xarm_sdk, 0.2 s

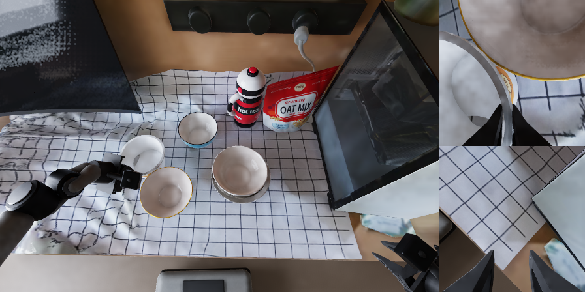R 294 -445 151, 54 28 -79, 67 -72 21, 30. L 520 167 73, 28 -39 -88, -89 23 -39, 8. Base. Camera 287 -94 661, 48 0 -88, -2 -100 -1
right.set_servo_cartesian([294.2, -445.4, 151.3, 165.5, -34.9, 51.4])
right.set_gripper_position(282)
left.set_servo_cartesian([520.4, 166.9, 72.7, -156.1, -16.7, -111.5])
left.set_gripper_position(73)
base.move(0.0, 0.0, 0.0)

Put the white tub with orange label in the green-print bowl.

right.set_gripper_position(290)
left.set_servo_cartesian([520.1, 165.3, 72.2, -156.1, -16.8, -111.5])
left.set_gripper_position(0)
